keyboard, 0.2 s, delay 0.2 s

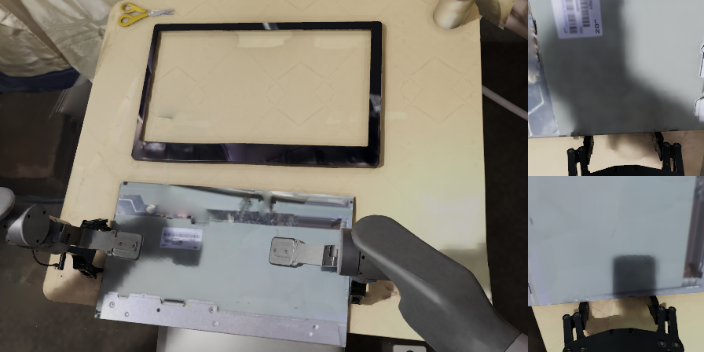R 48 840 82, -4 100 2, 10 -1 99, 70. L -431 842 130, 4 100 0, -10 1 -99, 70. Camera 857, -13 95 30, 99 13 0

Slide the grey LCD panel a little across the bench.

R> a7 s12 L> a7 s10 e1
